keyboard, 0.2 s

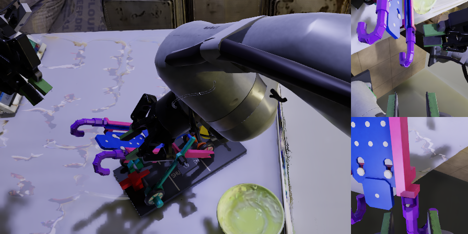R -141 572 393, -75 66 -5, 29 25 -93, 36. L -294 458 446, 62 69 -38, 75 -66 3, 30. Camera 846, -7 78 63, 100 9 0

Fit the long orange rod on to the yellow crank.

R> d42 f11 w4 q1 l2 L> d15 f16 s9 l1 z5
